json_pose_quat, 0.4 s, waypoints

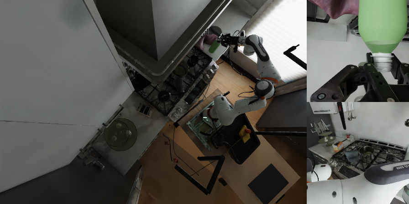R 511 -440 195, 78 50 -39, -54 84 1, 28. Camera 247 560 1503, 14 -11 -98, -62 -78 0
{"arm": {"position": [0.511, -0.440, 0.195], "rotation": [0.531, -0.232, 0.800, 0.158], "gripper": 0.028}}

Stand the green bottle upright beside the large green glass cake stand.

{"arm": {"position": [0.510, -0.440, 0.195], "rotation": [0.537, -0.229, 0.796, 0.158], "gripper": 0.000}}
